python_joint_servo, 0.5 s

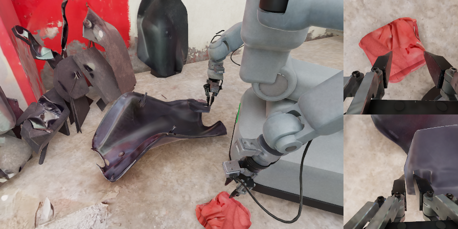R joints -55 37 -31 119 -36 -33 -60, 193 -135 140, 1 17 -98, 93 37 8, 13. L joints 154 -60 -60 -122 -68 22 -7, 24 423 192, 31 2 -95, 43 -89 12, 45. Camera 62 915 849, 25 -76 -60, -95 -32 0
right.servo_j([-0.953, 0.647, -0.547, 2.073, -0.627, -0.585, -1.039])
right.gripper.move(0.013)
left.servo_j([2.679, -1.047, -1.048, -2.137, -1.182, 0.384, -0.114])
left.gripper.move(0.045)

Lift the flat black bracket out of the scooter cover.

right.servo_j([-1.325, 0.495, -0.283, 2.133, -0.428, -0.684, -0.764])
right.gripper.move(0.000)
left.gripper.move(0.046)
